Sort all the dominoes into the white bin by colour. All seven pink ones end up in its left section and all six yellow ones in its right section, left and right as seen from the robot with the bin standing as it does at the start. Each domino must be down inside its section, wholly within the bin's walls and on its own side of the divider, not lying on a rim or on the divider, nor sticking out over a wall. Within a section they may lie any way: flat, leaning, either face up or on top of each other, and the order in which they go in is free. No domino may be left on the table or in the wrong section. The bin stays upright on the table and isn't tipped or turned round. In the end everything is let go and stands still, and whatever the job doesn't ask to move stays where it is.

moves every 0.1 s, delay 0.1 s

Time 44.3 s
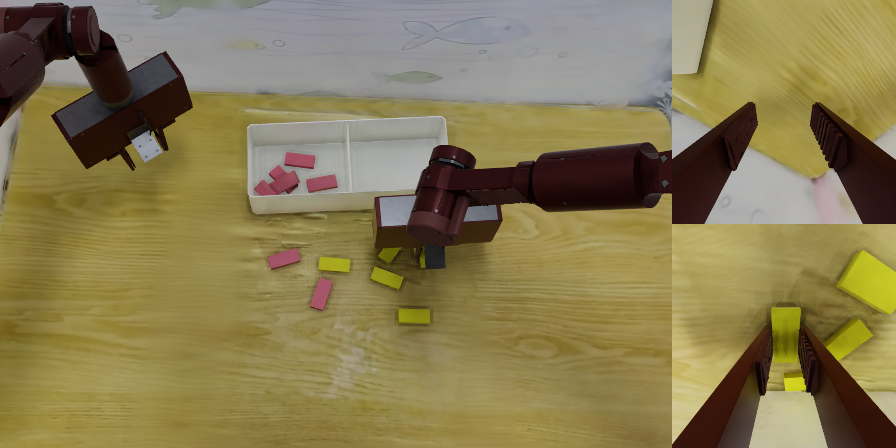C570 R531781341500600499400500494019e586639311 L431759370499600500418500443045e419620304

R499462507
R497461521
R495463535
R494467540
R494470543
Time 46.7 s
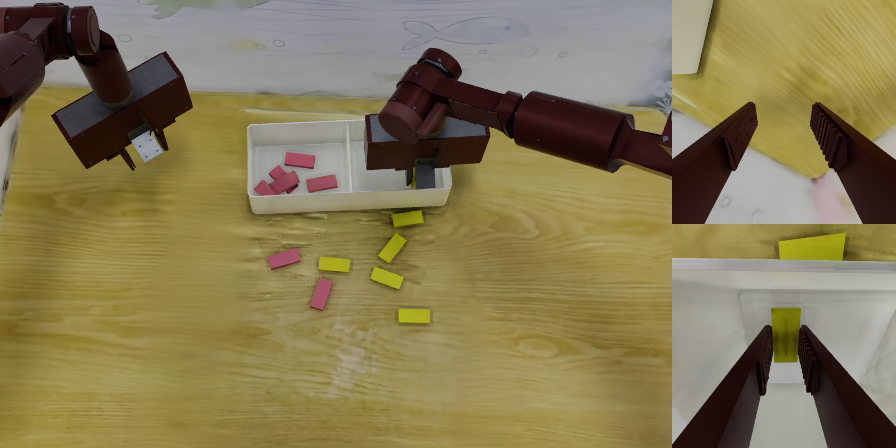C570 R528779369500600499400500493019e588659318 L431759370499600500418500443045e419620304

R499507499500501500514
R500501499500501500514
R500493500
R500486500
R500473499500499500500
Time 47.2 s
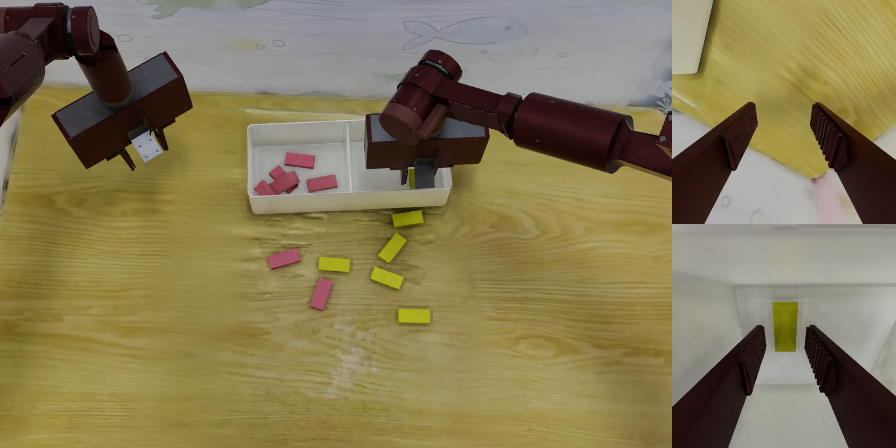C570 R528778370500600500400500494032e589657317 L431759370499600500418500443045e419620304

R500462499500498500500
R497458488501497501500
R495459474
R494465466500498500531
R494471463500497500531
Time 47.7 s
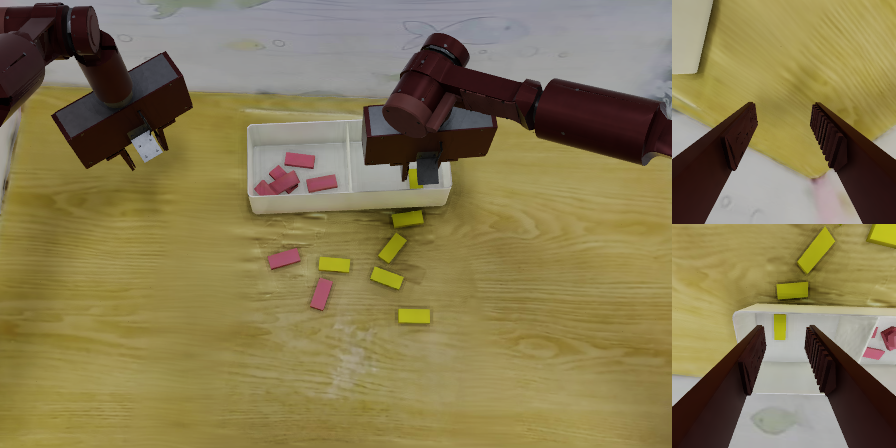C570 R526758360500600500400500490054e592644313 L431759370499600500418500443045e419620304

R497484480500498500509
R500496496
hold
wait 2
R500525500e494511505
R499572497501497500500e484532515
